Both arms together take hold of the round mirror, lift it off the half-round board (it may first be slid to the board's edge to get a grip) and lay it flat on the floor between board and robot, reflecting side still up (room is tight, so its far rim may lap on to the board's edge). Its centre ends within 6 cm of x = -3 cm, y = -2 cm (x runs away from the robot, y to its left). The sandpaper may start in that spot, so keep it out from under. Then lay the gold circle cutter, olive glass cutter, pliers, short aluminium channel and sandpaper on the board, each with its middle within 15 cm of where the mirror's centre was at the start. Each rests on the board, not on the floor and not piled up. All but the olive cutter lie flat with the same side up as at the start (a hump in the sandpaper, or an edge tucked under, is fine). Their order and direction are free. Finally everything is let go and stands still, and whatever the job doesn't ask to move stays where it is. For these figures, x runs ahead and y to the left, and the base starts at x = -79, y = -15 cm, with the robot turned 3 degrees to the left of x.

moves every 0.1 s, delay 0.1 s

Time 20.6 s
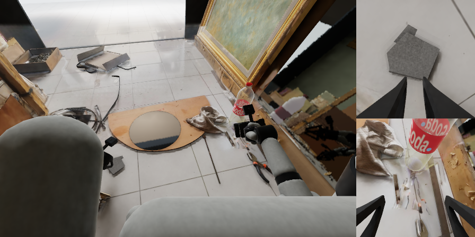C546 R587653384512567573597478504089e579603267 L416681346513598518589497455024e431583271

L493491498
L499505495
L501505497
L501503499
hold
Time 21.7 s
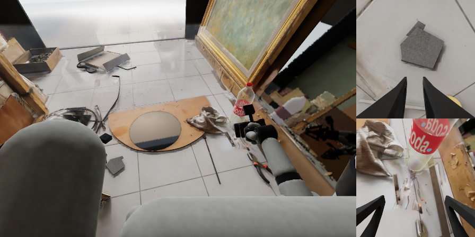C546 R583653384512567573597478505089e575603267 L408676344510598519590500456024e422580265

B517509500
B517509500
B517509500
B517509500
B517509500
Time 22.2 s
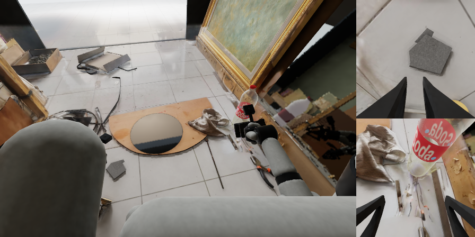C547 R582654381513567573597478504089e573604264 L407676343510598519589500455024e419580264

B517509500
B517509500
B517509500
B517509500
B516509500
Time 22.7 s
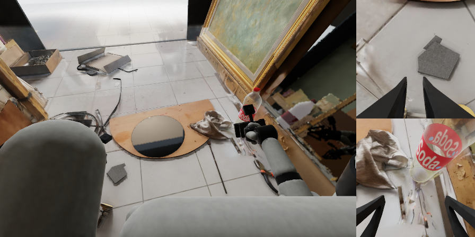C546 R583653386512567573597478504089e575603269 L409676348510598519589500455024e422580268

B516509500
B516509500
B517509500
B517509500
B517509500
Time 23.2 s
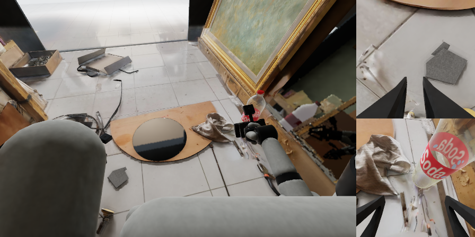C546 R584653384512567573597478504089e575603267 L409676346510598519589500455024e422579267

B517509500
B517509500
B517509500
B517509500
B517509500
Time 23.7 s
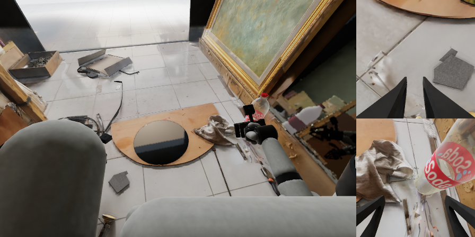C545 R581652387512567573597478505089e574602270 L407675347509598519590500456024e420578268

B517509500
B517509500
B517509500
B517509500
B517509500
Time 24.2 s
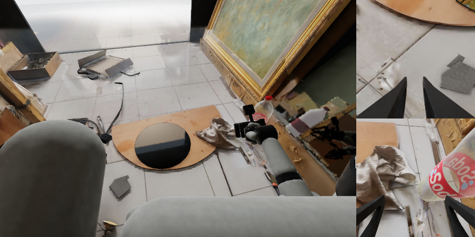C546 R587657381513567573597478503089e577607263 L412679344510598518589500454024e424583265

B516509500
B516509500
B516509500
B517509500
B517509500
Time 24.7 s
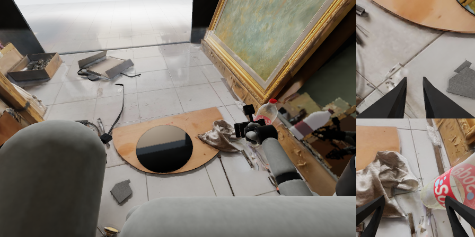C546 R585655384512567573597478504089e576605267 L410678346510598519589500455024e423581267

B517509500
B517509500
B517509500
B517509500
B517509500
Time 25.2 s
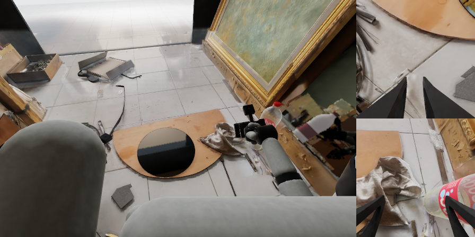C546 R585653385512567573597478504089e577603268 L411676347510598519589500455024e424580268

B512507500
B508505500
hold
hold
hold
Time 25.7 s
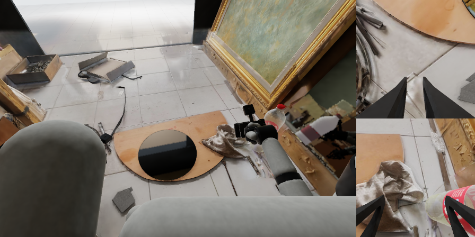C546 R587652386511567573597478506089e581602268 L413674345509598519590500457024e428578266

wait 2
L504501505502497498500e502504500
L517500520506491492500e510512504
L532498536510484484500e521521510
L546498545512478477500e530526514
L555497548512474472500e537528517
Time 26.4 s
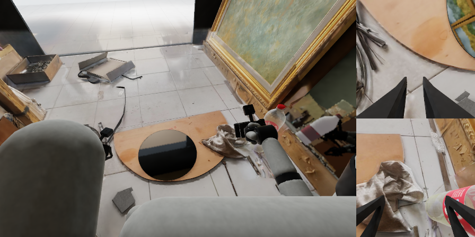C546 R587652386511567573597478506089e581602268 L420672355519593532595490471024e433583268

L557497544510473470500e541526518
L552495537508475471500e539521516
L544496528505480475500e533515514
L529498517503488484500e522508510
L513501506501496493500e509503505
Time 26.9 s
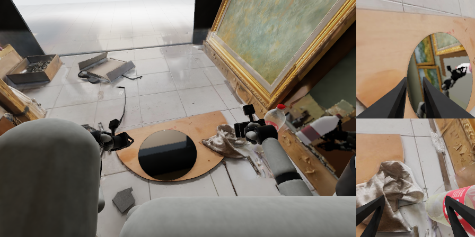C546 R587652386511567573597478506089e581602268 L443670374539572557586450505024e449593275

L501500502
L496501500
L497500501
L498500501
hold
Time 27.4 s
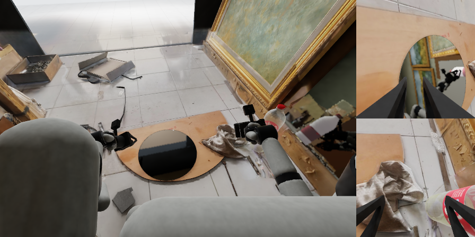C546 R587652386511567573597478506089e581602268 L445670375540571558584446507024e451593276

hold
hold
hold
R493506500499500503500e498501502
R475519501496499512500e494500508
R450534501492498522500e488498516
